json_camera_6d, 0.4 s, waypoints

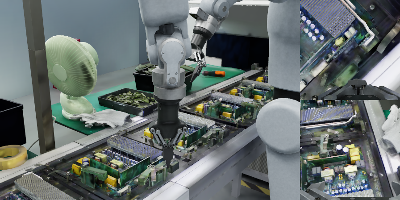R 104 -72 1164, -44 89 -9, -64 -24 73, 102. L 44 164 838, 1 95 31, 100 -3 9, 0. Camera 449, 0 -95 -31
{"right": {"position": [0.104, -0.072, 1.164], "rotation": [-0.629, -0.380, -0.678, -0.640, -0.242, 0.730], "gripper": 0.102}, "left": {"position": [0.044, 0.164, 0.838], "rotation": [-0.092, -0.311, 0.946, 0.996, -0.034, 0.086], "gripper": 0.000}}

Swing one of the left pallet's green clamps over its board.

{"right": {"position": [0.104, -0.072, 1.164], "rotation": [-0.629, -0.380, -0.679, -0.641, -0.241, 0.729], "gripper": 0.102}, "left": {"position": [0.018, 0.161, 0.845], "rotation": [-0.091, -0.313, 0.945, 0.996, -0.029, 0.086], "gripper": 0.000}}
